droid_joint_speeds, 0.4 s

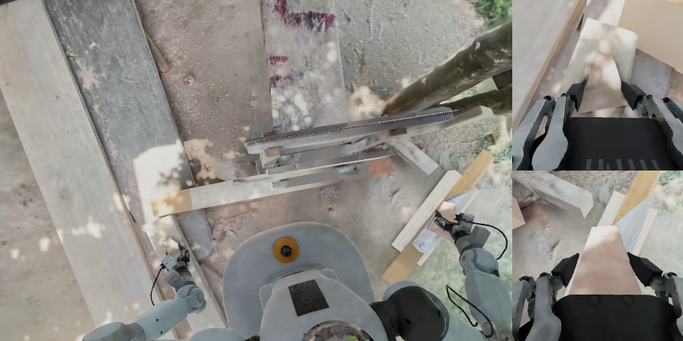R joints -123 50 55 78 61 -9 -10, 56 -668 94, 45 -24 -86, -48 -88 0, 81. L joints 39 -22 76 -97 -102 -43 -34, 200 447 53, 52 26 -82, 45 -90 0, 61. Camera 349 51 1524, 5 -1 -100, -26 -97 0

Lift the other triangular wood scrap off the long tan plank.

[-0.02, 0.00, 0.03, 0.04, 0.02, -0.04, 0.03, 0.00, -0.04, 0.22, 0.03, -0.27, 0.19, 0.05, -0.07, 0.77]
